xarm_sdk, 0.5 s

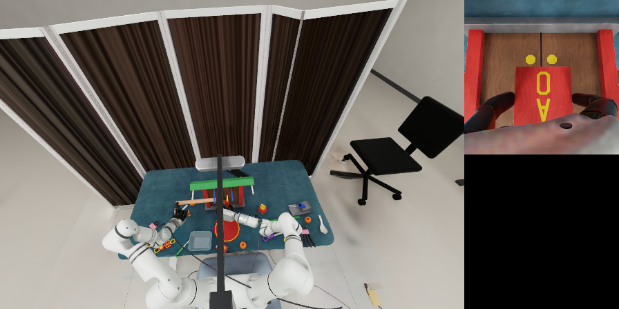R 474 28 144, 86 3 -51, -3 100 1, 65, tips 0 92 124, -9 145 139, -14 82 80, -29 82 69, -48 84 66. L 473 314 234, 94 13 30, 30 1 -95, 23, tips -5 98 109, 14 118 136, 14 82 76, 29 81 63, 47 85 58. Camera -106 -20 1255, 69 -2 -73, -7 -100 -4
right.set_servo_cartesian([474.1, 28.2, 144.5, 178.9, 59.6, -179.4])
right.set_gripper_position(579)
right.move_thumb(0.0, 91.5, 124.1)
right.move_index(-8.6, 145.2, 138.8)
right.move_middle(-13.6, 82.2, 79.8)
right.move_ring(-29.1, 81.9, 68.7)
right.move_little(-48.3, 84.2, 66.1)
left.set_servo_cartesian([472.8, 314.0, 234.2, -72.5, -1.8, -82.6])
left.set_gripper_position(205)
left.move_thumb(-4.9, 98.1, 109.3)
left.move_index(13.6, 117.5, 136.4)
left.move_middle(13.9, 82.4, 75.7)
left.move_ring(28.8, 81.4, 63.5)
left.move_little(46.8, 85.2, 58.1)

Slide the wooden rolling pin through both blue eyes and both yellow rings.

right.set_servo_cartesian([474.0, 28.4, 144.8, 178.9, 59.7, -179.4])
right.set_gripper_position(184)
right.move_thumb(0.0, 91.2, 124.4)
right.move_index(-8.6, 145.0, 138.8)
left.set_servo_cartesian([472.8, 267.1, 234.0, -72.6, -2.4, -82.2])
left.set_gripper_position(0)
left.move_thumb(-4.9, 97.9, 109.5)
left.move_index(13.6, 117.4, 136.3)
